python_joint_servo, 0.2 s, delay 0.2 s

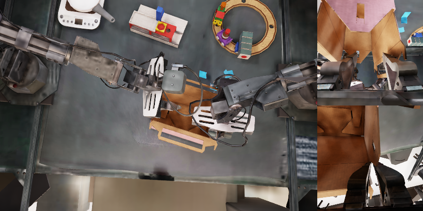R joints 20 2 15 16 73 115, -178 -150 161, -25 -9 -96, -16 -98 13, 1. L joints -12 3 16 14 26 -18, -84 -32 203, -6 -72 -69, 100 -8 0, 49. Camera -259 20 928, 20 0 -98, 6 -100 1
right.servo_j([0.343, 0.031, 0.258, 0.285, 1.268, 1.999])
right.gripper.move(0.001)
left.servo_j([-0.202, 0.048, 0.279, 0.250, 0.449, -0.318])
left.gripper.move(0.049)

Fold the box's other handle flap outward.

right.servo_j([0.347, 0.035, 0.255, 0.284, 1.271, 1.995])
right.gripper.move(0.000)
left.servo_j([-0.196, 0.053, 0.274, 0.256, 0.456, -0.326])
left.gripper.move(0.050)
